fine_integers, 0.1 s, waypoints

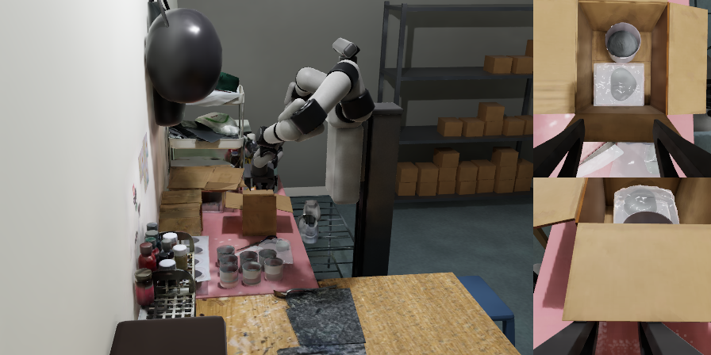R 237 -223 70, 5 84 -54, 100 -6 0, 29. L 285 -16 194, -2 -46 -89, -100 5 0, 56. Camera 453 1796 897, -10 -93 -34, -99 11 0
23748,-22305,6981,-16733,-15774,-9124,2948,28512,-1572,19441,18981,-20024,4650,5590

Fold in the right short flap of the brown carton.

23782,-22222,8219,-16730,-15803,-9136,3046,28336,-991,19356,18666,-19772,5054,5527
